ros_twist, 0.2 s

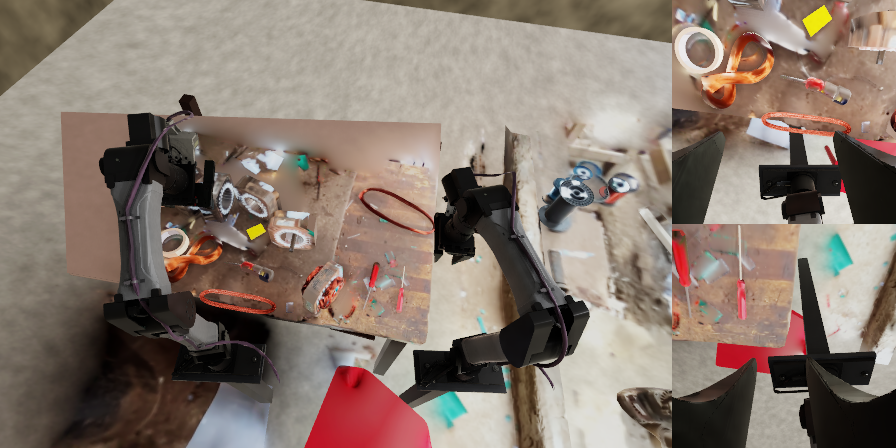R 222 -248 205, 19 1 -98, -9 -100 -3, 40. L 280 356 321, 50 1 -87, -1 -100 -1, 87. Camera -182 15 982, 53 1 -85, 3 -100 1

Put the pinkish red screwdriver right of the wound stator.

right_twist: {linear: {x: -0.035, y: 0.067, z: -0.074}, angular: {x: -0.01, y: 0.19, z: -0.05}}
right_gripper: {position: 0.039}
left_twist: {linear: {x: 0.000, y: 0.000, z: 0.000}, angular: {x: 0.00, y: 0.00, z: 0.00}}
left_gripper: {position: 0.087}
